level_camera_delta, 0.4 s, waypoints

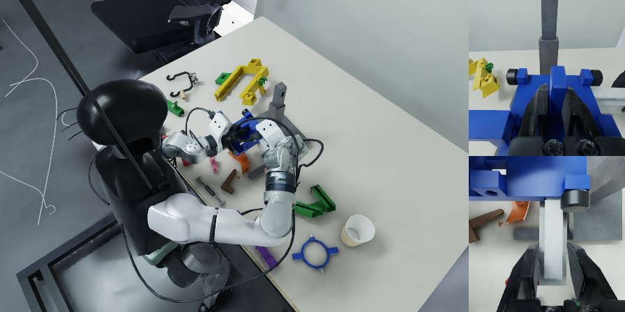R 107 696 437, -15 85 50, 83 -16 54, 26. L 35 665 505, 83 10 55, 55 0 -83, 12. Camera 824, 0 85 52, 100 0 0

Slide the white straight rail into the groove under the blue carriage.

R493499511500499500474 L500500500500500500488
